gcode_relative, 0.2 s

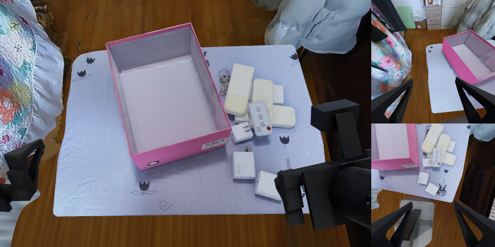R 424 -200 177, 37 3 -93, 9 -100 1, 89. L 524 238 197, 81 -16 -56, -20 -98 0, 89. Base. Camera 374 -15 551, 39 -4 -92, -12 -99 -1

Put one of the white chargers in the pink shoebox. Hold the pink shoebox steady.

M100 (base) 9.7 -0.7 0.3
